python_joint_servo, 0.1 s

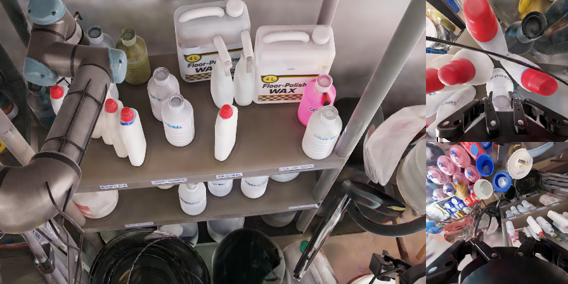R joints 46 -127 110 -95 -69 -42, 379 -318 532, 50 1 -87, -3 100 0, 88. L joints 99 -47 68 -120 -96 34, 765 499 193, 16 -8 -98, 42 91 0, 42. Camera 86 -46 1546, 38 11 -92, 28 -96 0
right.servo_j([0.795, -2.212, 1.915, -1.656, -1.209, -0.729])
right.gripper.move(0.088)
left.servo_j([1.731, -0.821, 1.195, -2.092, -1.674, 0.590])
left.gripper.move(0.042)

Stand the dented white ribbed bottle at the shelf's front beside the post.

left.servo_j([1.729, -0.839, 1.166, -2.040, -1.666, 0.589])
left.gripper.move(0.002)
